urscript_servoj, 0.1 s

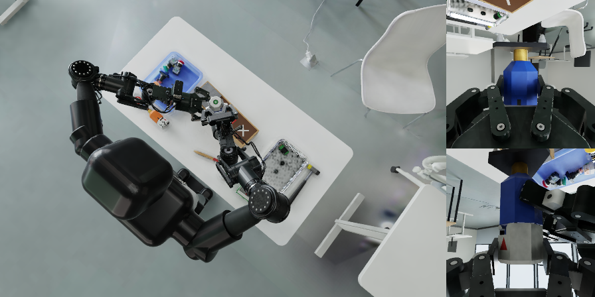R joints 118 -24 -30 108 -54 -10 -16, 397 47 323, 53 68 -50, -79 61 0, 49. L joints -59 49 -11 -112 101 -1 5, 397 50 267, 55 -76 -34, 81 59 -1, 50. Camera 143 -203 1316, 14 11 -98, 65 -76 0
servoj([2.0563, -0.4124, -0.5245, 1.8898, -0.9477, -0.1701, -0.2812]) # right
rq_move(113) # right
servoj([-1.0214, 0.8535, -0.1896, -1.9494, 1.7599, -0.0151, 0.0889]) # left
rq_move(109) # left

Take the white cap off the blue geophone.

servoj([2.0204, -0.4656, -0.5550, 1.7888, -1.0619, -0.1204, -0.0321]) # right
rq_move(238) # right
servoj([-1.0213, 0.8531, -0.1897, -1.9508, 1.7599, -0.0144, 0.0880]) # left
rq_move(233) # left
